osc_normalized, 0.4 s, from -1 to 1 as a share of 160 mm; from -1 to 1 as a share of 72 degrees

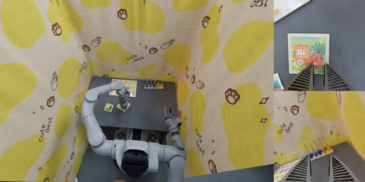R 426 -262 212, 97 16 -17, 7 -91 -41, 47. L 489 160 29, 0 1 -100, -50 -87 -1, 26. Camera -159 3 1384, 54 2 -84, 8 -100 2

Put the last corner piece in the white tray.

[0.000, 0.000, 0.000, 0.000, 0.000, 0.000, 0.21, -0.005, 0.008, -0.029, 0.000, 0.003, 0.008, 0.64]
